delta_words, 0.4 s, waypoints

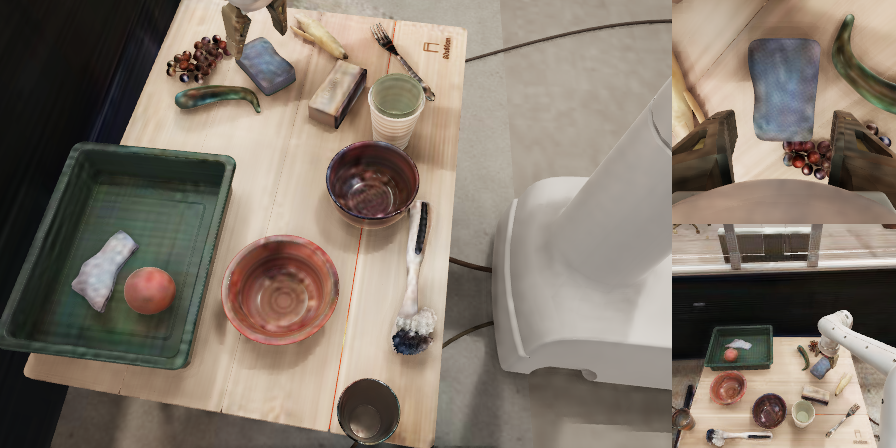R -141 693 728, 0 100 0, -80 0 -61, 85. Camera 760, 0 89 46, 100 0 0

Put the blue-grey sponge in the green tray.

R left 2 down 45 away 1 open 1
